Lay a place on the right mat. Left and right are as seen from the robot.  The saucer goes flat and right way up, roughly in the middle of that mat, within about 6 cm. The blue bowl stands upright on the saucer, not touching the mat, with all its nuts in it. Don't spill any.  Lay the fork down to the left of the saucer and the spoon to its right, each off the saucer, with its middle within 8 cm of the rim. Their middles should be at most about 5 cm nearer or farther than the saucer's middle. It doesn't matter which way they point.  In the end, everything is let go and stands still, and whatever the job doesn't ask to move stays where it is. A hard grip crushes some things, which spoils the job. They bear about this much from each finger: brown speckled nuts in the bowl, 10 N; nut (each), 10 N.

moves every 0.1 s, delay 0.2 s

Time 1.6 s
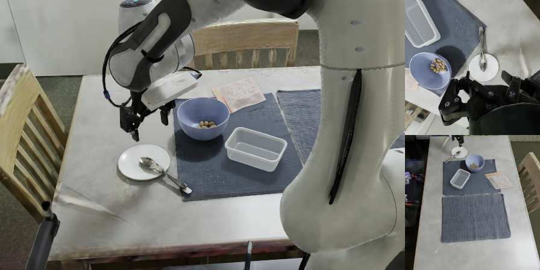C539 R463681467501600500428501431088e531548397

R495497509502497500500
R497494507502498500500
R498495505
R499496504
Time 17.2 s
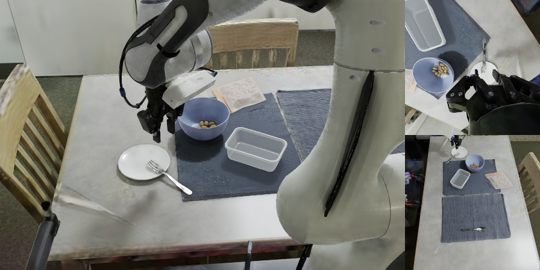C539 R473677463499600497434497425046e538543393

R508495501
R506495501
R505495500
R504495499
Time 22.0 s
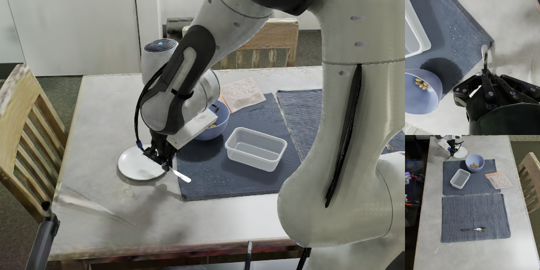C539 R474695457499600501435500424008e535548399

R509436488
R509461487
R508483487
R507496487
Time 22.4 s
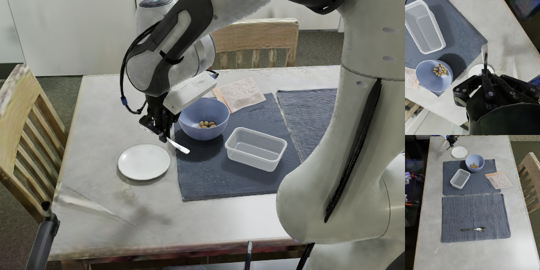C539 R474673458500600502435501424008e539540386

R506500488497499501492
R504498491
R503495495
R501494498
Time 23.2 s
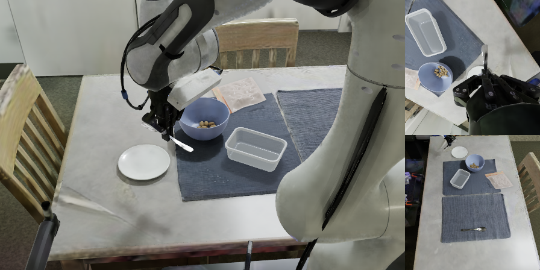C539 R476670454500600500436500423008e540537381

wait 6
R499501501
R499501501
R507503511499504500492e501502507
R531507539498512502492e506506520
R571515575498524503492e514513537
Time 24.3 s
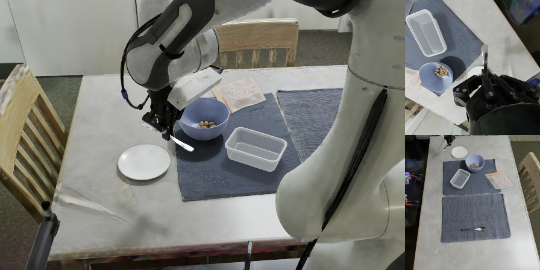C539 R476670454500600500436500423008e541537381

R619525607498535504492e525521554
R599524588498528503492e521520549
R628534590498532503492e528526555
R580528558499521502492e517521541
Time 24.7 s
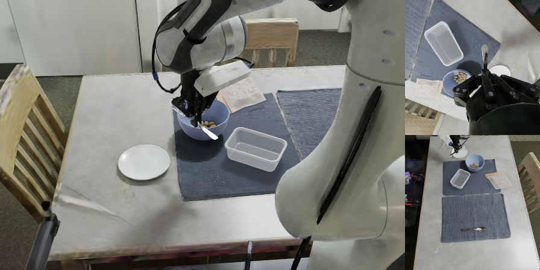C539 R499672473498600499420498440008e545539387

R614531560500527501492e524525543
R642534554502530499492e530528542
R614526542502524498492e525523532
R619527532502522497492e527524530
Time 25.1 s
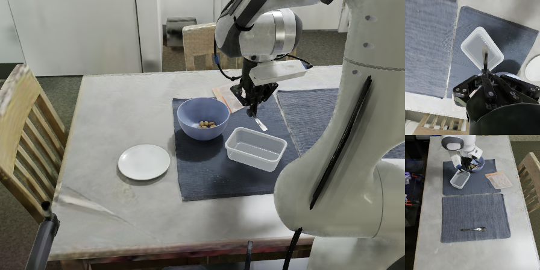C539 R534680492497600498406496466008e553545398

R585522522502516497492e519520524
R548515517502510498492e510515517
R520510514502504499492
R501506512
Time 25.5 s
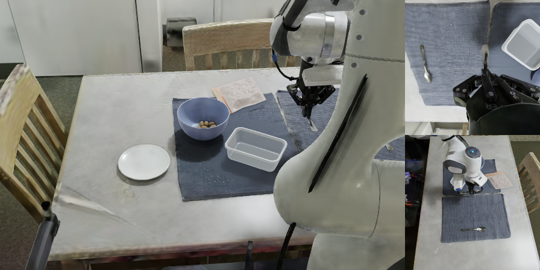C539 R569685498499600498401499488008e560549405

R495504511
R495504509
R496504508
R498504507
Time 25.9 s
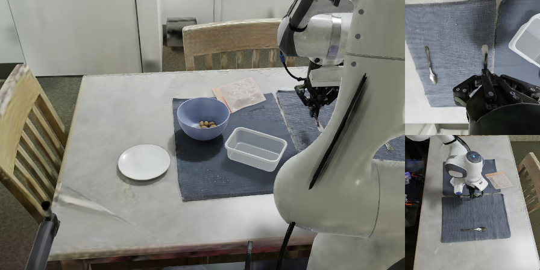C539 R574687500500600498400499491008e561551407

R499504505
R501503503
R501501502
hold
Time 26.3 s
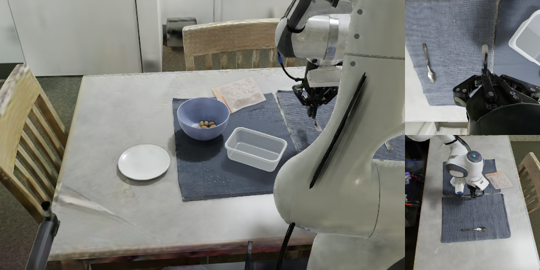C539 R573688502500600500400500491008e561552408

hold
hold
R501499498
R501499498
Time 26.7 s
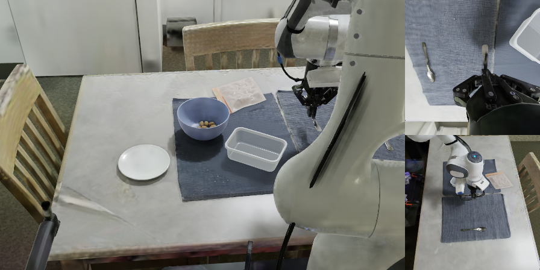C539 R574688502500600500400500491008e561553409

R501499498
R500499498
R500499498
R500499498
R500499498
R500514498
R499529498
R499537499
R500542500
R500543501
R500536503
R500529504
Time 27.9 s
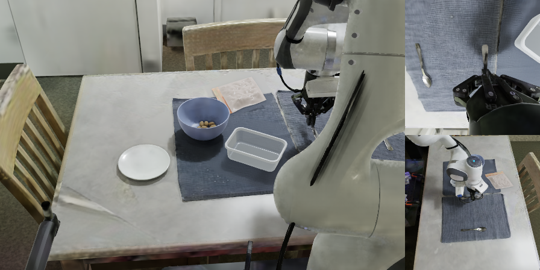C539 R574697501500600499400500491008e562556412

R500518506
R500510507
R499504507
R499502506
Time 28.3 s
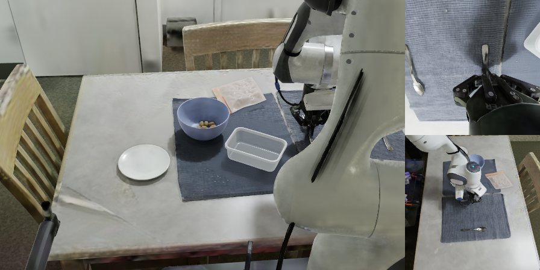C539 R574705500500600499400500491008e562560416

R499502505501500500518
R499503504501500500518
R499503503500500500517
R499503502500500500508
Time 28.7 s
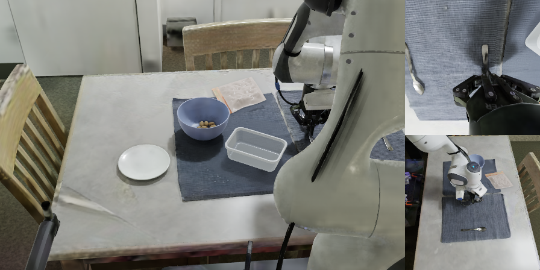C539 R574705501500600500400500491014e562560416

R499484501
R499464500
R500446499
R499432494
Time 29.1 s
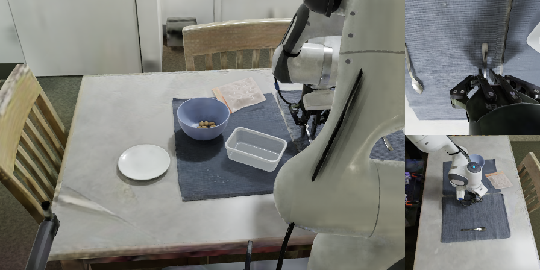C539 R574705503500600501400500491026e562560416

R499425490
R499423486
R499444484
R499465483
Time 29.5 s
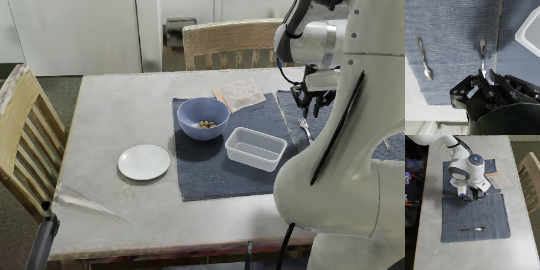C539 R574689506500600502400500491026e561555411

R500484482497500500500
R500495482497500500500
R500498483497500500500
R500496485
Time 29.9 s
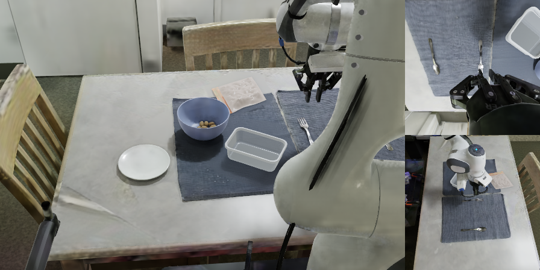C539 R573679506500600503400500491026e561549405

R501494487
R501493491
R501493494
R501496497
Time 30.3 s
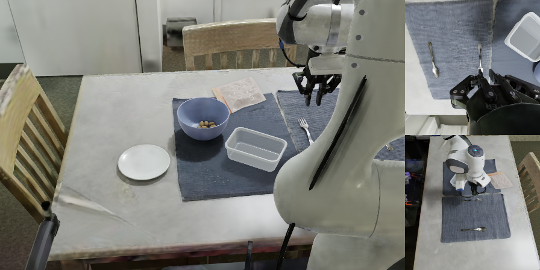C539 R573679503500600500400500491026e561549404

hold
hold
R501503502
R501502502
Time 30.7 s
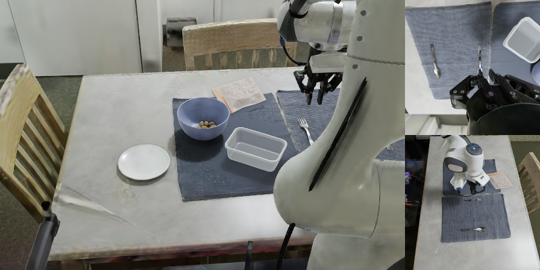C539 R573677502500600500400500491026e560547402

R501502503
R501502503
R501502503
R501502503
R501502503
R501502503
R498502502e500502503
R488503502500500503500e499501502
R473504500500500506500e497501501
R454505499500500511500e495500500
R434505495501500515500e492498499
R420505491501499519500e491497496
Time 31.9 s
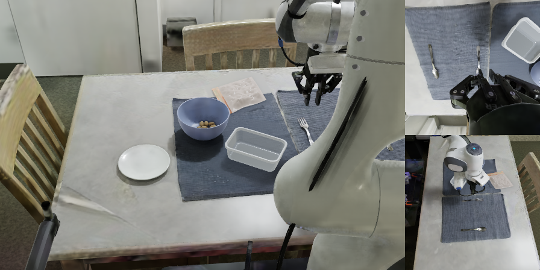C539 R570678501498600500400498491026e560548403

R410504486501499521500e489495494
R405501481502500523500e489494492
R403498477502501524500e488492490
R403494473502502524500e488491487
